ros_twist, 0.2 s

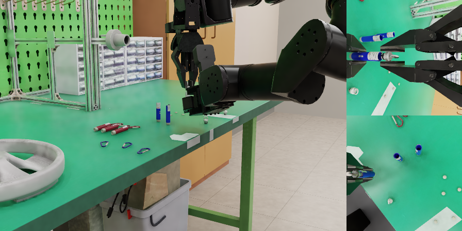R 412 67 131, -2 2 -100, -63 -78 0, 12. L 406 72 62, 73 -59 -35, -63 -78 0, 13. Camera -173 1087 297, 51 -83 -22, -85 -53 0

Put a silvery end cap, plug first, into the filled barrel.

right_twist: {linear: {x: -0.003, y: 0.002, z: -0.012}, angular: {x: 0.00, y: 0.00, z: 0.00}}
right_gripper: {position: 0.000}
left_twist: {linear: {x: 0.000, y: 0.000, z: 0.000}, angular: {x: 0.00, y: 0.00, z: 0.00}}
left_gripper: {position: 0.000}
